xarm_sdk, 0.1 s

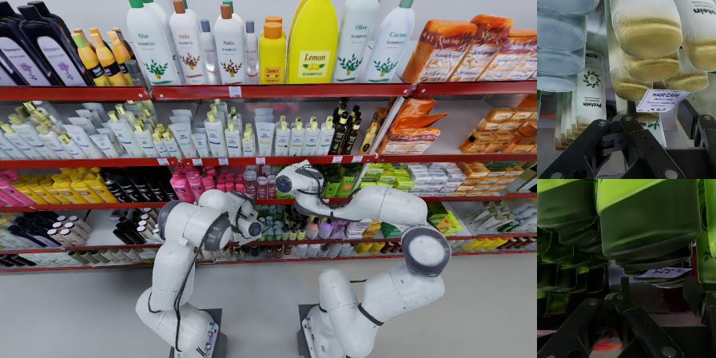R 627 -222 508, 77 -36 -53, 45 89 4, 55. L 536 129 146, 58 33 -74, -39 91 9, 45. Camera -129 -18 1276, 66 -4 -75, -4 -100 1
right.set_servo_cartesian([627.1, -222.2, 507.5, 175.2, 58.2, 149.0])
right.set_gripper_position(527)
left.set_servo_cartesian([536.1, 129.0, 145.5, 172.8, 41.4, -161.4])
left.set_gripper_position(431)

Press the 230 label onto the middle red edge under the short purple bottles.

right.set_servo_cartesian([632.2, -223.2, 504.2, 175.0, 59.0, 147.9])
right.set_gripper_position(528)
left.set_servo_cartesian([536.1, 129.0, 145.5, 172.9, 41.4, -161.3])
left.set_gripper_position(269)
